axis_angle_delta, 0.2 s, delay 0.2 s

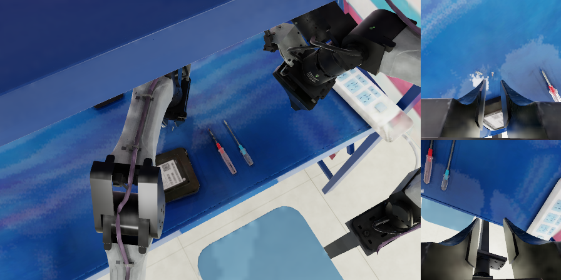R 292 -215 147, 37 18 -91, 42 -91 -1, 39. L 426 25 37, 21 -16 -96, -60 -80 0, 23. Camera 14 144 841, 37 -20 -91, -47 -88 0

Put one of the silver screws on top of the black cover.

right rotation: -0.55 0.04 -0.84 0.1; gripper: 4.0
left position: 0.2 -0.3 -1.4; rotation: 0.07 0.11 -0.99 2.4; gripper: 1.7
